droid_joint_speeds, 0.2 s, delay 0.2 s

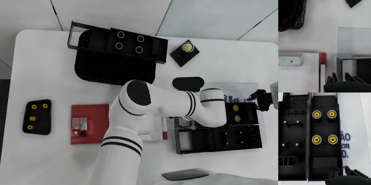R joints 26 76 -116 -47 -92 -71 73, 285 -394 33, -2 26 -97, 100 2 -1, 15. L joints -84 -119 -29 -66 -69 69 89, 233 -59 51, 3 -5 -100, 2 -100 5, 24. Camera 148 208 858, 22 -14 -97, -4 -99 14

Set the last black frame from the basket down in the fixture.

[-0.02, -0.01, -0.08, -0.73, -0.16, 0.07, 0.78, 0.74, 0.06, 0.45, -0.06, -0.52, -0.05, 0.16, -0.05, 0.61]
